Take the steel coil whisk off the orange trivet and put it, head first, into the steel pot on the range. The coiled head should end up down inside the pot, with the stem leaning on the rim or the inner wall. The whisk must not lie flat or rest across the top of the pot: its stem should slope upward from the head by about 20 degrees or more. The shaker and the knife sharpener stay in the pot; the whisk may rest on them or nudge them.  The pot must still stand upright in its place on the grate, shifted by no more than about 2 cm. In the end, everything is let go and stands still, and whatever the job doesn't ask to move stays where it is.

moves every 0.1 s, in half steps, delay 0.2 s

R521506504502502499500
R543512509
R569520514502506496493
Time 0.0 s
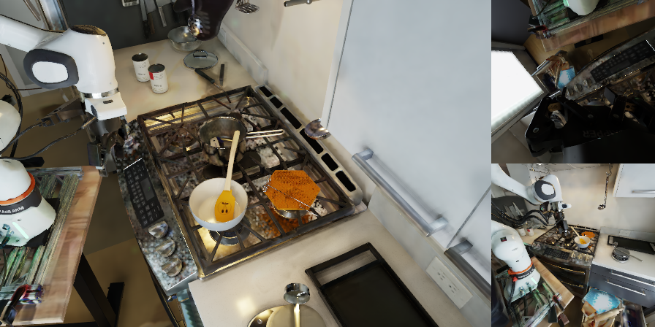C546 R407680409497597477517524596088e294583422

R590524518505508497493
R606528520505510497494
R584520515503510501500
R585522514503510501495
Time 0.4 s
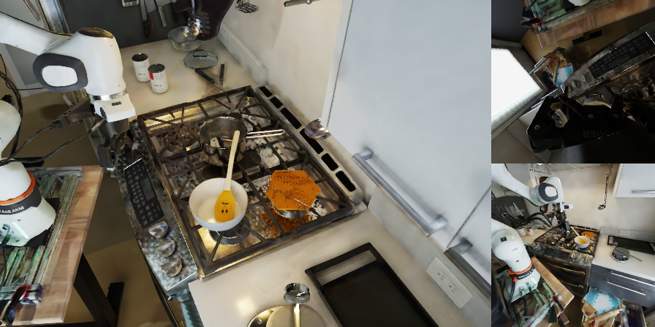C546 R416683412500598478519521596081e302581422

R592522517503510498495
R604522517502510496500
R581516514503508498500
R584520512503508498500
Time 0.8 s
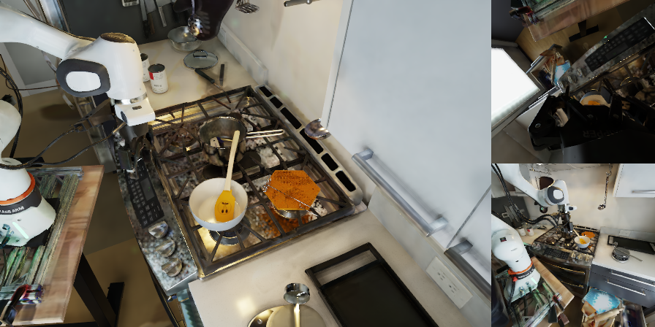C546 R427686414500598480522519596076e315577421

R592520512503510498500
R603522515502510496500
R582518511501508497500
R587522513501508497491
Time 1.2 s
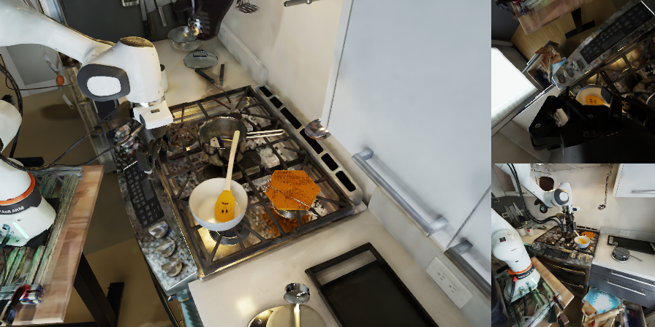C546 R438689416501598482525517595076e327576421

R593522511501508497491
R605524511501508495493
R586518506501508497500
R589522507501508497496
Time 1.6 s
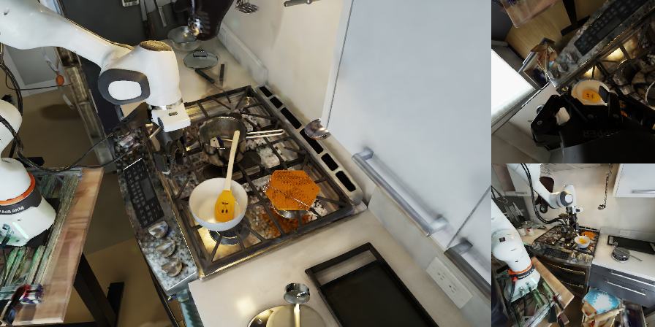C546 R448692419502599484528514595067e338577420

R594522508500508496495
R606522513501508495495
R585518509500506496500
R588520510502508496495
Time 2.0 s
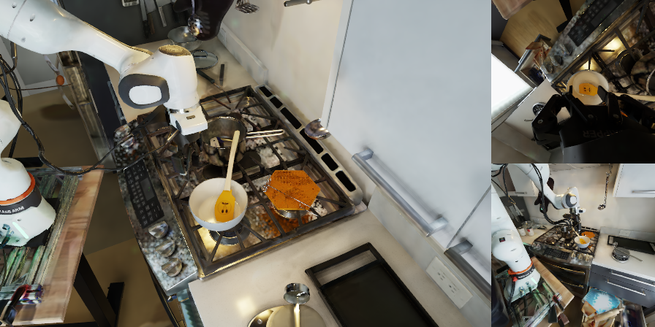C546 R459695421503599486532513594063e349579419

R595522510501508495495
R606524513501510495500
R585518509500508496500
R589522512501506495500
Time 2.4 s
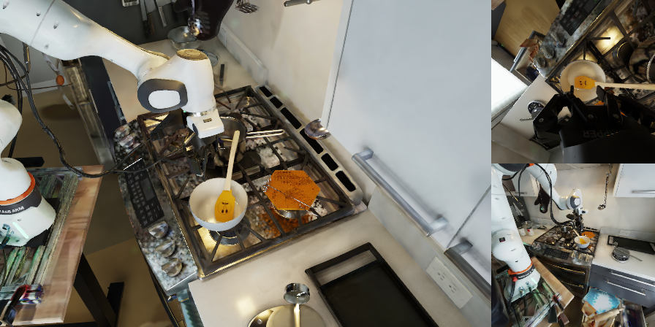C546 R470698423504599487535510593058e359582418

R593524514501508495500
R604524517501508495500
R585520514500506496500
R588524514500506496492
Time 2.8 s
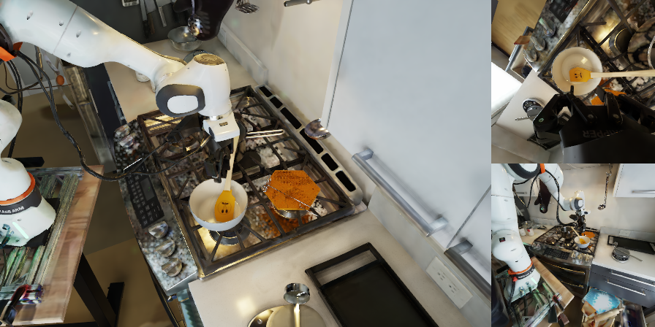C546 R480701424506599489538508592058e368586417

R593526514501508497492
R604526514501508495493
R583520510501508497500
R587524508501508497500
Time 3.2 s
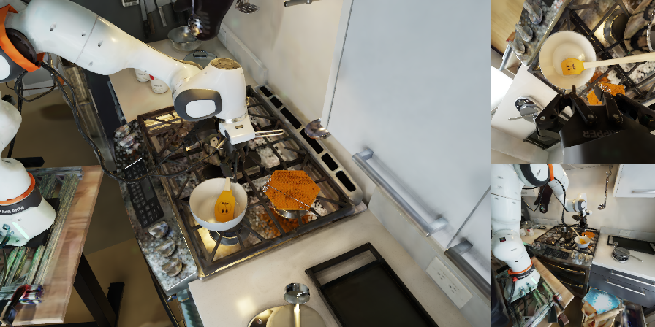C546 R491705427508599491540505592050e377592417

R590526509499508498500
R600528510499508498500
R579522506497508499500
R580526505497508499493
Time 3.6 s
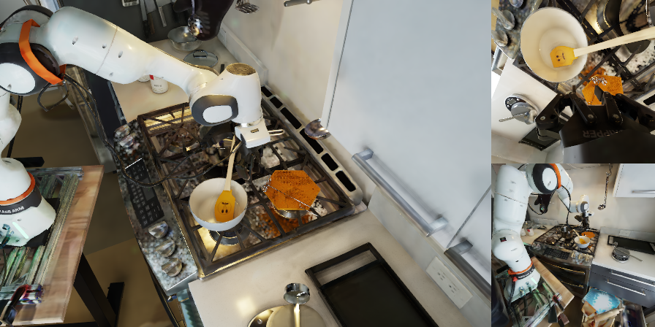C546 R502709430510599493542502591049e385599417

R583530506497508499493
R589532507497508499495
R575526504497506499500
R569526502497506499500
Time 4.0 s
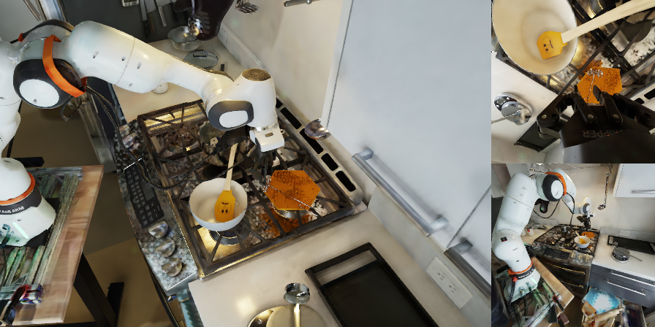C546 R512713432511599494545500590042e393608417

R561524500497506499500
R556518499496506500500
R549516500496506500500
R544512499496506500500
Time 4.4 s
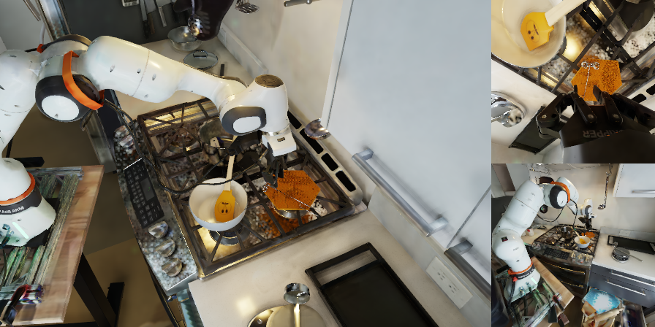C546 R520718433512599495546499589042e399616418

R537510499496506500500
R533508496496504500500
R530506496496504500500
R527504495496504500500
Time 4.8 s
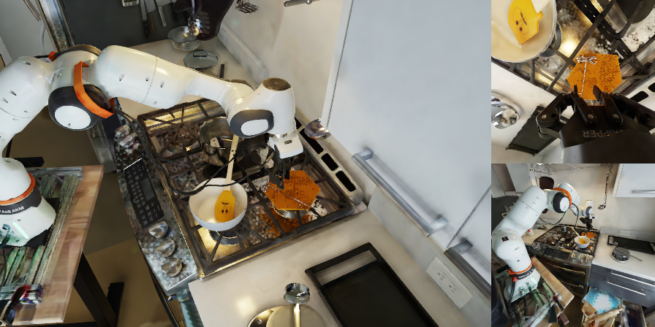C546 R524720434512599495547498588042e402622419

R526504496496504500500
R520502495496504500500
R516500495497504502500
R510498494495504503500
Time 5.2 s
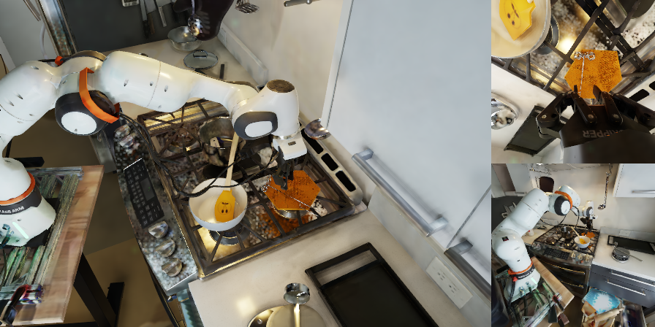C546 R527721434513599496547498588042e403626420

R508496493495504503500
R508494493
R508494493
R506496494
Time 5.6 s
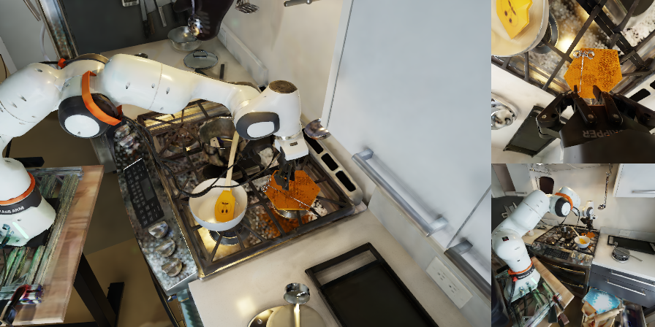C546 R528721434512599495548498588042e404628420

R505498497
hold
hold
hold
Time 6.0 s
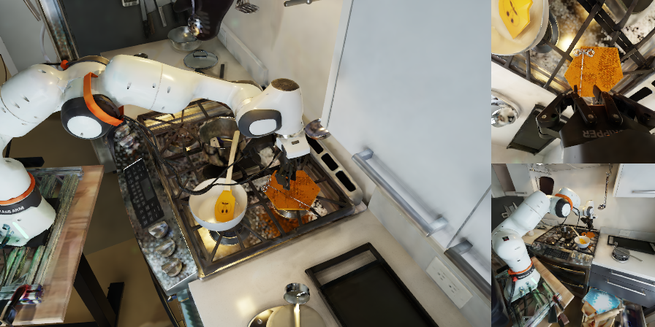C546 R529721434511599493549500587042e405629421

hold
hold
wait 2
R493522500500496500490
R488538500500496500490
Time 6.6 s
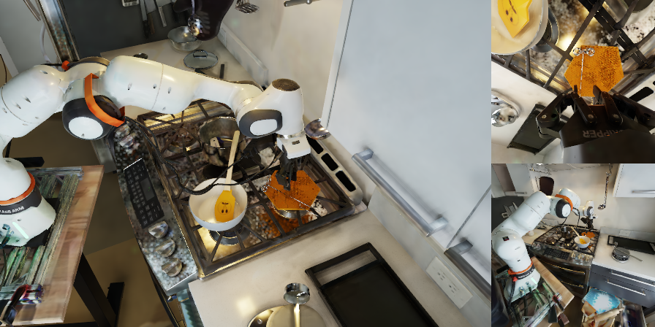C546 R529721434511599493549500587042e405630421

R486550499502494499492
R491552501501494497500
R499546498502496496500
R503538498502496496500
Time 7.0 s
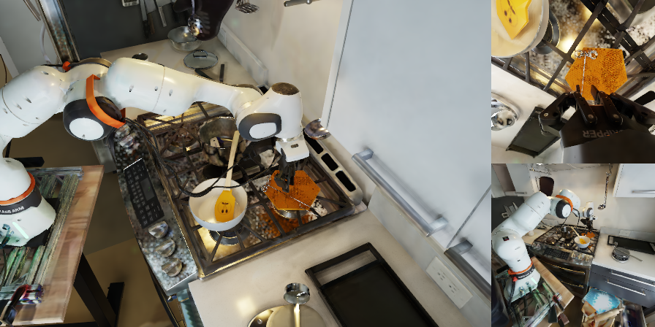C546 R527726434510599493548502588032e405631421

R505526497501496495500
R506522499501496495500
R507520500501496495500
R507520500502496496500
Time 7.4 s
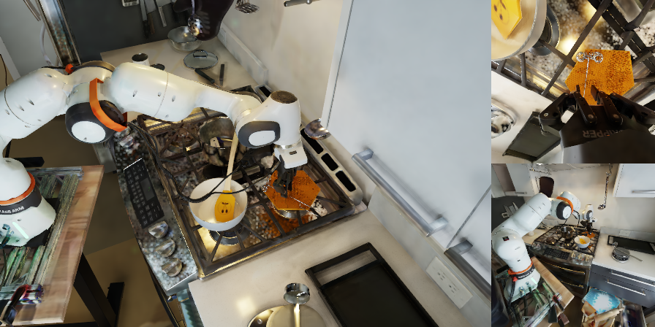C546 R527731433510599493548502588032e406633421

R507518500501496495500
R509518499501496495500
R512516500501496495500
R510512501501498495500
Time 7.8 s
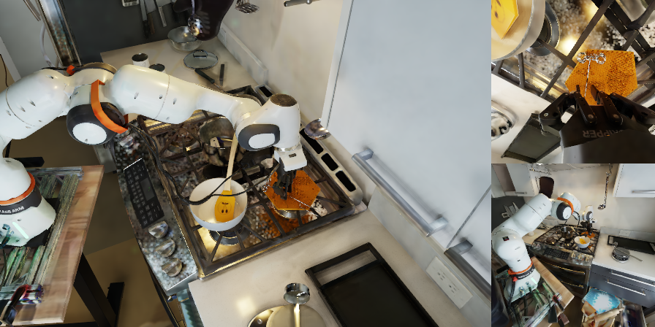C546 R527733433510599492548502588032e406634421

R512508500503498493500
R513504502503498493500
R511504503503498493500
R510504501502498496500
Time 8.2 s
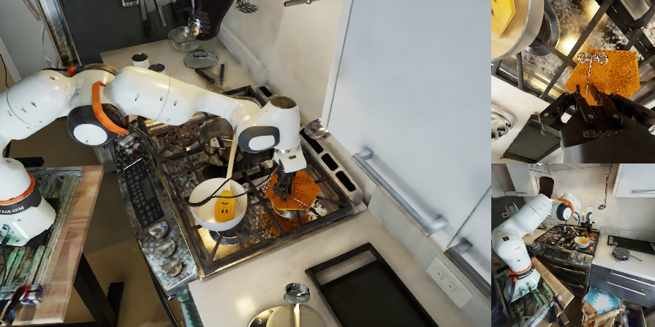C546 R527734433510599492548502588032e406634421

R508504502502498496500
R507504500
R505504501
hold
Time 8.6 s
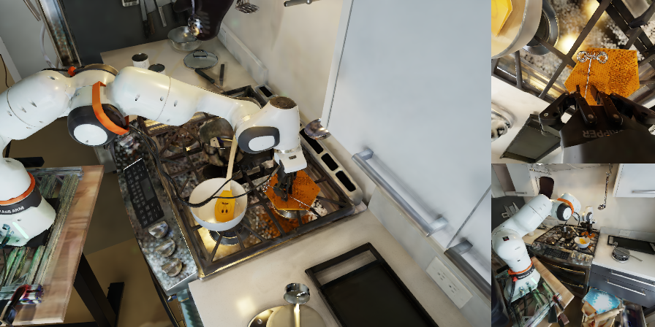C546 R528735433511599493548501588032e406634421

hold
hold
hold
hold
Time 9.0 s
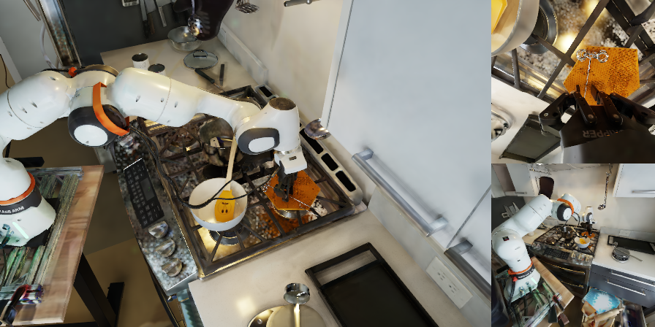C546 R528735433512599493548501588032e406635420

hold
hold
hold
R499498503502500499468
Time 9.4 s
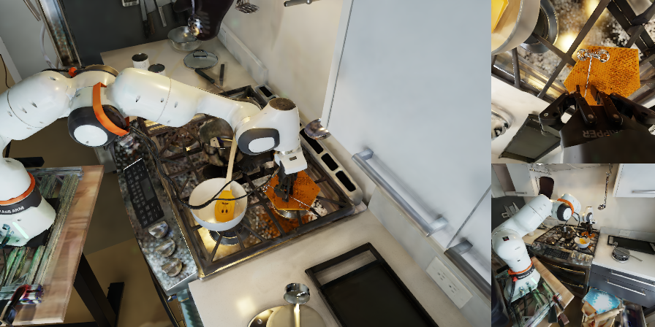C546 R528735433512599493547501588032e406635420

R499498503502500499468
R498498501502500499470
R497498502500500500481
R496500500500500500491
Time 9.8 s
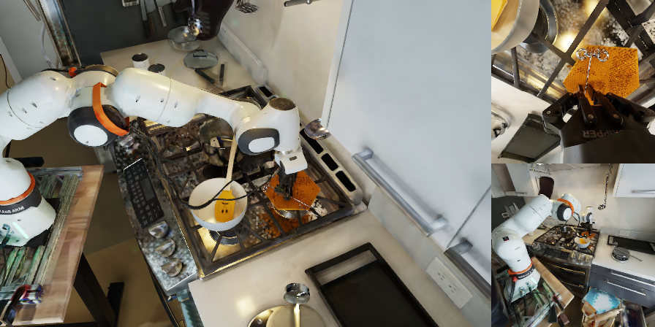C546 R528735433512599493547500588009e406635420

R496500500
R496500500
R496500500
R496500500
R496498500
R496498500
R496498500
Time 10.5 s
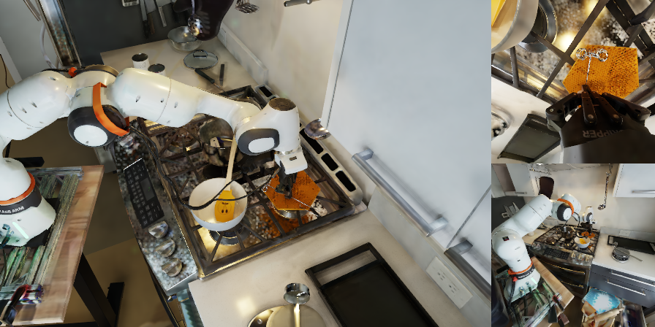C546 R529735433513599494547500588004e406635420

R496484500
R497468499
R493438504500498500497
R488414512502496499497
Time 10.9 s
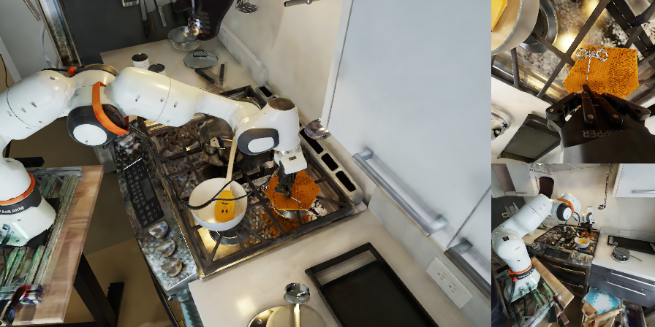C546 R528734433513599494547500588004e406633420

R471394529503488493497
R453386545505480490497
R438384559505474485497
R424386564506472482497
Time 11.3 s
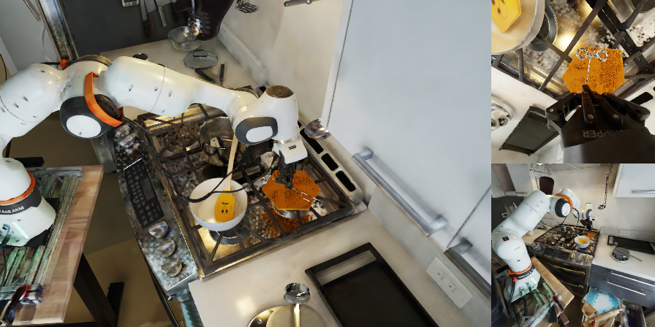C546 R528722437517598496542496590004e402624420

R413392569506470482497
R407400570506470482497
R411418566504472484497
R417434560504474484497
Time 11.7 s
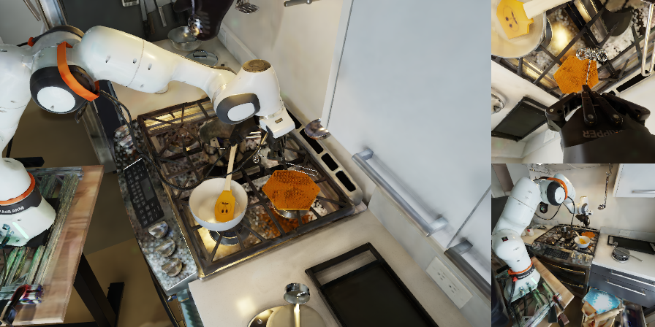C546 R520705449527596503528489595004e392607420

R425448555504476484497
R433458555504478484497
R435464558504478484497
R439466558504480484497
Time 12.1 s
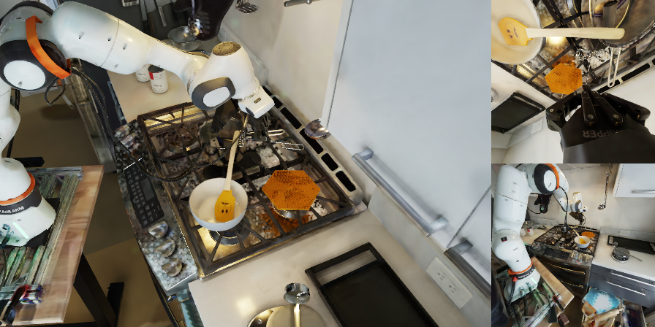C546 R508697460534593510514485598004e381595421

R440468562505480485497
R441470564505480485497
R443472565502480485497
R444474566504480484497
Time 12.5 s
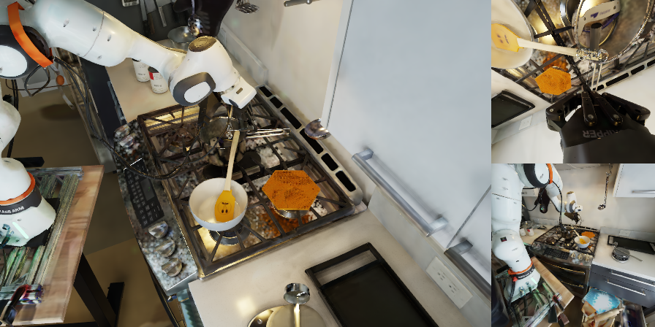C546 R499694471540590516502482598004e373590422

R447476567504480484497
R450476563505480485497
R467478546503486489497
R474478539503488489497
